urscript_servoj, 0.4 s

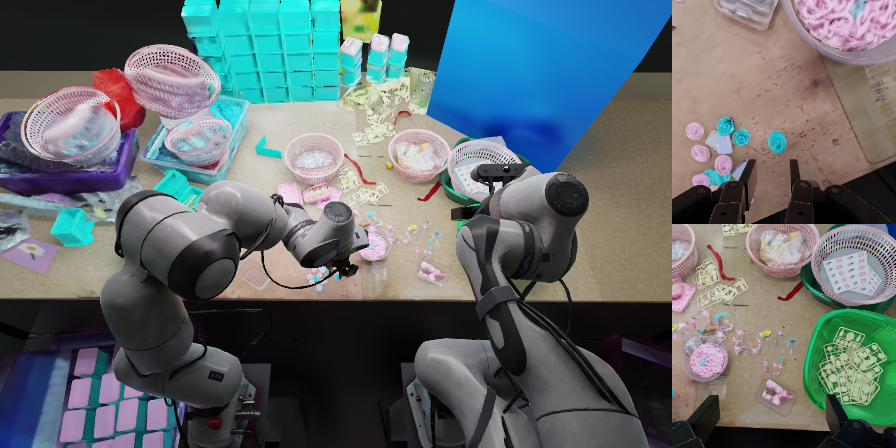R joints -3 -64 -8 -162 -2 126 -10, 346 -355 380, 46 3 -89, 3 -100 -2, 88. L joints -12 14 -29 -142 14 152 -27, 343 -17 53, -2 1 -100, -45 -89 0, 31. Camera -142 -14 1146, 52 0 -85, 0 -100 0
servoj([-0.0590, -1.1095, -0.1328, -2.8306, -0.0275, 2.1912, -0.1755]) # right
rq_move(0) # right
servoj([-0.2113, 0.2436, -0.5073, -2.4785, 0.2480, 2.6600, -0.4712]) # left
rq_move(167) # left

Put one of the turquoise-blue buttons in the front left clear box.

servoj([-0.2335, 0.2585, -0.4868, -2.4654, 0.2832, 2.6736, -0.5040]) # left
rq_move(166) # left
